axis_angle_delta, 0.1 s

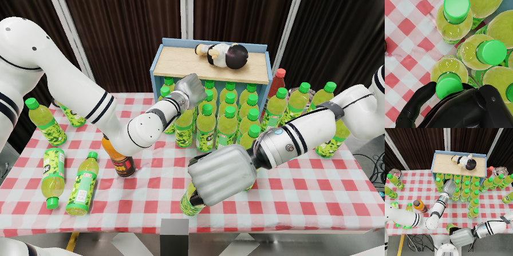R 203 -33 253, 6 6 -100, -65 76 0, 29, tips -33 98 109, -52 122 132, -44 85 76, -55 85 59, -71 83 44. L 490 40 208, 16 17 -97, 74 -68 0, 30, tips 27 97 111, 49 122 134, 51 84 90, 60 82 69, 72 87 49. Camera -20 -15 704, 64 3 -76, 5 -100 0

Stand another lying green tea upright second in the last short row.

right position: 0.0 0.0 0.0; rotation: 0.89 0.46 0.00 0.1; gripper: 0.0; thumb: 0.0 0.0 0.1; index: 0.0 0.0 0.0
left position: 0.2 -0.2 -1.0; rotation: -0.72 0.68 0.17 0.7; gripper: 0.0; thumb: 0.0 0.0 0.0; index: 0.0 0.0 0.0
